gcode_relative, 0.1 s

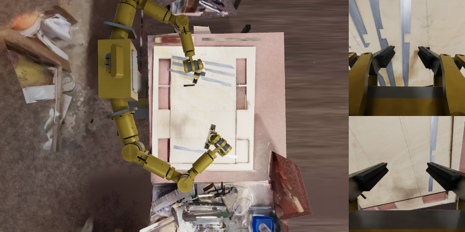R 473 -384 144, 0 1 -100, -32 -95 -1, 90. L 408 40 41, 1 0 -100, -28 -96 0, 60. Camera 278 -312 2025, -2 4 -100, 100 -2 -2

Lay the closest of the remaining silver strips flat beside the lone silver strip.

T1 G91 G1 X0.0 Y0.0 Z0.0 A0.0 B0.0 C0.0 S91.0
T2 G91 G1 X0.2 Y0.4 Z-0.3 A0.0 B0.0 C0.0 S20.3
